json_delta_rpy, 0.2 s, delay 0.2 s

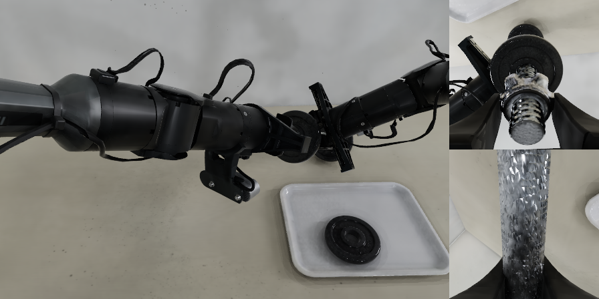R 448 -147 114, 18 77 -61, -79 -25 -55, 22. L 378 -90 194, 58 -61 -54, 64 75 -16, 46. Camera 7 -10 487, 75 0 -66, -2 -100 -2

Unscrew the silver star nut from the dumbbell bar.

{"right": {"position": {"x": 0.1, "y": -0.6, "z": -0.7}, "rotation": {"roll": 0.0, "pitch": -0.4, "yaw": -0.1}, "grip": 0.00}, "left": {"position": {"x": 0.8, "y": 0.7, "z": -0.1}, "rotation": {"roll": 25.8, "pitch": -18.1, "yaw": -23.1}, "grip": 0.75}}
